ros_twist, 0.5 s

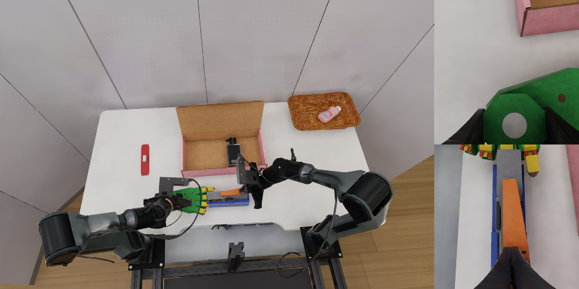R 168 -63 120, 0 53 -85, 100 1 1, 0. L 161 199 106, 50 -2 -87, -7 -100 -1, 46. Camera -147 23 1051, 48 0 -88, -4 -100 -2

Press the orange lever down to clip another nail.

right_twist: {linear: {x: 0.007, y: 0.016, z: 0.087}, angular: {x: -0.01, y: 0.00, z: -0.01}}
right_gripper: {position: 0.000}
left_twist: {linear: {x: -0.001, y: 0.014, z: 0.000}, angular: {x: 0.00, y: 0.00, z: 0.00}}
left_gripper: {position: 0.001}
